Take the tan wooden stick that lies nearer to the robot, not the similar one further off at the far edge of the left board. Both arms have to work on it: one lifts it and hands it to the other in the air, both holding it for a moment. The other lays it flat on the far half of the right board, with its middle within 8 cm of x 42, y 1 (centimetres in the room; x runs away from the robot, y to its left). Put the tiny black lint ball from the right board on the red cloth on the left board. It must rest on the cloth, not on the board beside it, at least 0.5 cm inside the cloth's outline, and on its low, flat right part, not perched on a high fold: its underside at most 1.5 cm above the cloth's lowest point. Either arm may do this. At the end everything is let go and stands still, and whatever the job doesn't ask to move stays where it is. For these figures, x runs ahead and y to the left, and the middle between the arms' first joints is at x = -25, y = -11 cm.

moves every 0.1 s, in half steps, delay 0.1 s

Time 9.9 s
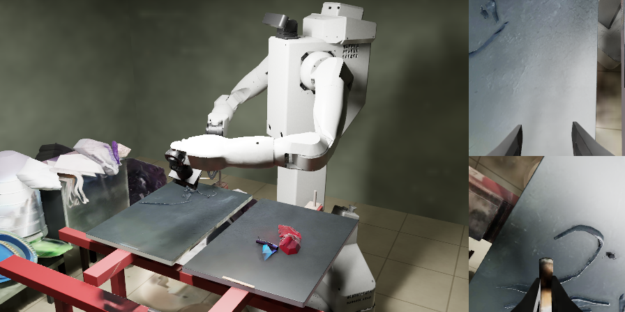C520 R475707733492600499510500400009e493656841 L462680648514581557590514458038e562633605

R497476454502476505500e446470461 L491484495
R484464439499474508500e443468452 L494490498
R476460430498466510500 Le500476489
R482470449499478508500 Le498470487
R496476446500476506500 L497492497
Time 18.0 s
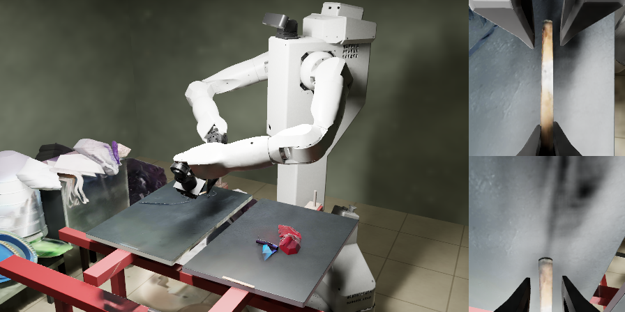C520 R471698676476596485589516458024e462629790 L463695659512581557590516458009e559627603

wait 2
R494484523 L485502484501490498500
R487466547 L468504469501482496500
R468462559499506502500 L460508469504476495500
R447468559501510504500 L459510483504476495500
R445474559502512505500 L462512495504478495500
R469486538501508503500 L477508505503488497500
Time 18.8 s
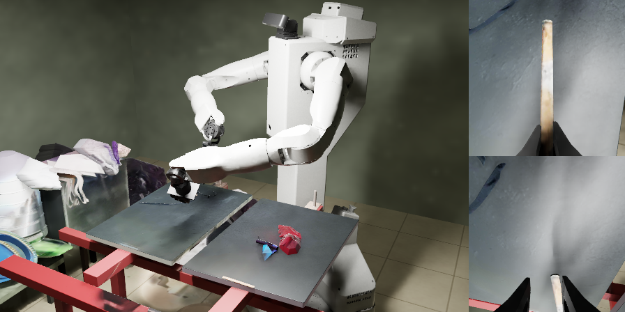C520 R465691687474596486588518455025e460624800 L456696652506580560596513474009e558628604

R469486533499506504500 L477510505505486498500
R460484539501508504500 L470512500506480496500
R450480550501512504500 L463518495505476493500
R460484534501508504500 L478512501502486494500
R458486534501508504500 L477512505503486497500
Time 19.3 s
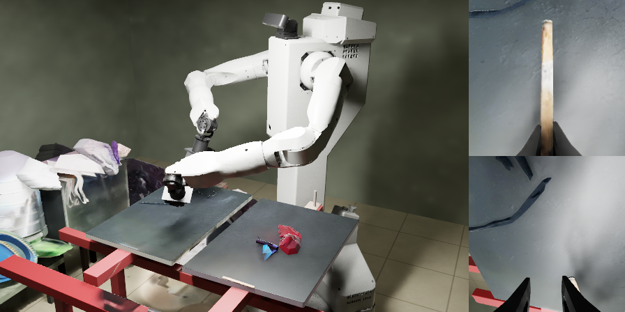C520 R456687696469594489584521449025e459620809 L450700651499578562599509489009e555630606

R455486537501510504500 L471514504505482498500
R445482546502512507500 L465522502504478495500
R457486536501508504500 L482516504504486495500
R461488533501508504500 L480516508503486497500e495522515
R452488538501510504500 L473520505504480495500
